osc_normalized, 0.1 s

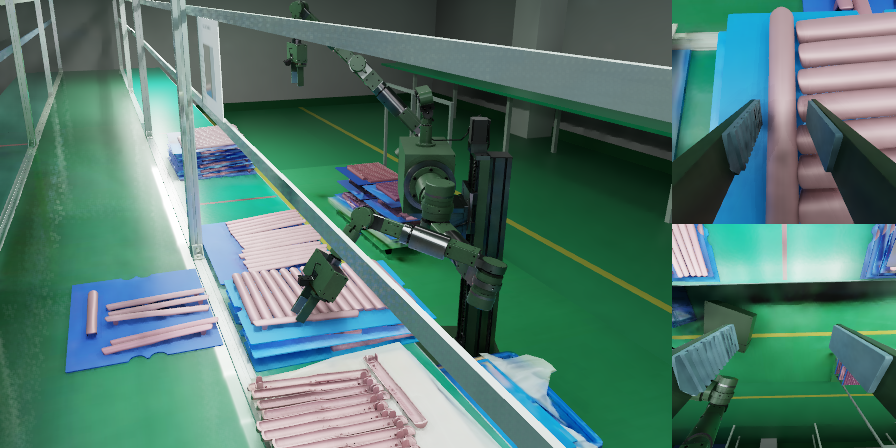R 555 -505 485, 0 0 -100, 35 -94 0, 86. L 455 724 79, 53 18 -83, 33 -94 0, 40. Base. Camera 328 2121 825, 2 -94 -34, -100 -3 0

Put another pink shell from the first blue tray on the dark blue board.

[0.000, 0.000, 0.000, 0.000, 0.000, 0.000, -1.00, -0.005, 0.007, -0.007, 0.000, 0.000, 0.000, 0.26, 0.000, 0.000, 0.000]
